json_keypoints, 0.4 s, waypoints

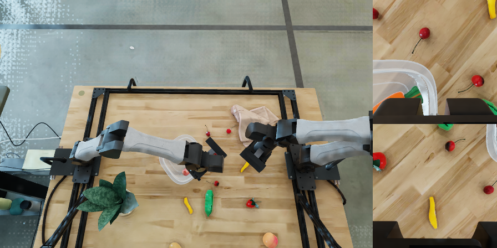R 27 -251 74, -24 31 -92, 68 73 7, 35. L -51 -11 57, 17 -20 -97, -75 -66 0, 4. Camera -279 6 1035, 42 2 -91, 3 -100 -1
{"right": {"points": [55.8, -288.3, 184.0, 8.3, -270.5, 71.8, 45.6, -230.7, 75.7]}, "left": {"points": [-71.5, 12.2, 173.1, -60.2, -19.0, 57.2, -42.3, -3.4, 57.2]}}

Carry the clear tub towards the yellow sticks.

{"right": {"points": [56.2, -286.8, 184.7, 8.7, -269.8, 72.5, 45.6, -230.1, 76.0]}, "left": {"points": [-71.5, 13.6, 176.3, -58.1, -16.1, 60.4, -43.1, -2.8, 60.4]}}
